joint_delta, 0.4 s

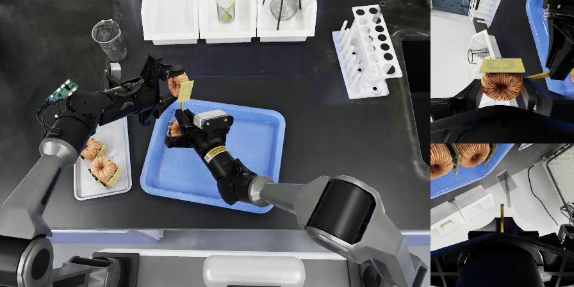R joints 61 121 -65 35 -47 11, 353 133 138, 81 56 -17, -42 75 51, 4. L joints -6 86 -57 -65 35 -13, 387 143 223, 60 -58 -54, -47 30 -83, 53. Camera 2 4 856, 36 7 -93, 2 -100 -7

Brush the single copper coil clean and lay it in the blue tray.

R481517466476521504496 L500500500500500500459
